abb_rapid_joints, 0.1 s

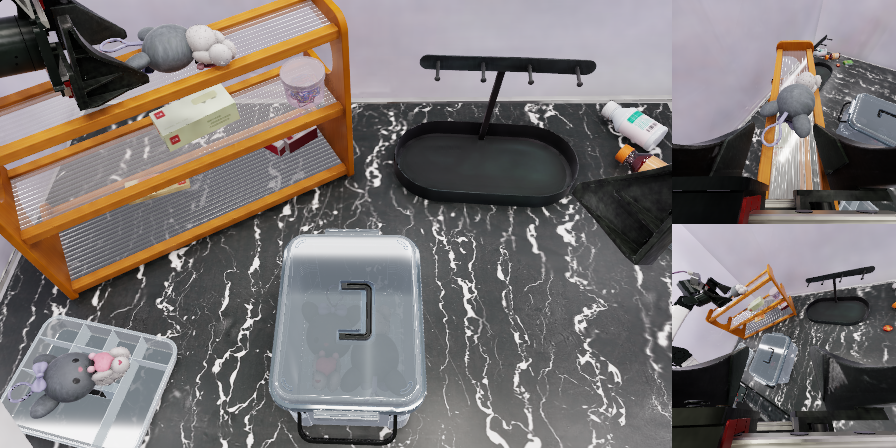R joints 7 48 65 -29 -21 28, 261 -196 369, 87 46 -18, 32 -80 -50, 92. L joints 16 116 118 -37 70 34, 509 294 313, 54 -82 -20, -84 -54 -2, 89. Camera 4 0 705, 56 7 -83, 4 -100 -6
T_ROB_R: MoveAbsJ [7.0,47.7,65.5,-28.9,-21.5,27.6], vmax, fine, tool0;
T_ROB_R: g_MoveTo 92.2;
T_ROB_L: MoveAbsJ [16.0,116.0,118.0,-36.9,69.5,34.3], vmax, fine, tool0;
T_ROB_L: g_MoveTo 89.5;

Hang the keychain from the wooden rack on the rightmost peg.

T_ROB_L: MoveAbsJ [15.3,115.9,118.4,-37.2,69.7,34.6], vmax, fine, tool0;
T_ROB_L: g_MoveTo 82.6;
